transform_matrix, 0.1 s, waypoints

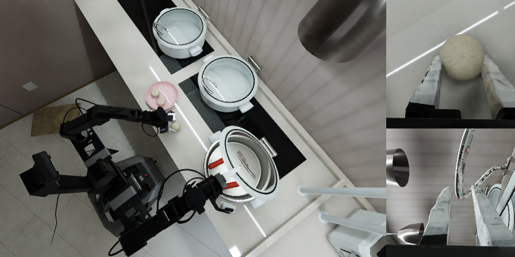R 520 -381 388, 99 -11 -2, -2 0 -100, 28. L 487 -9 20, 53 -37 -76, -57 -82 0, 42. Camera 371 -336 1009, 19 24 -95, 79 -61 0
right matrix: -0.106 -0.018 0.994 0.520 -0.994 0.000 -0.106 -0.381 0.002 -1.000 -0.018 0.388; gripper: 0.028
left matrix: 0.624 -0.572 0.532 0.487 -0.437 -0.820 -0.369 -0.009 0.647 -0.002 -0.762 0.020; gripper: 0.042

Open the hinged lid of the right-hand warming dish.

right matrix: -0.106 -0.021 0.994 0.512 -0.994 -0.001 -0.106 -0.380 0.003 -1.000 -0.021 0.388
left matrix: 0.621 -0.570 0.538 0.487 -0.434 -0.822 -0.369 -0.010 0.653 -0.004 -0.757 0.020; gripper: 0.065
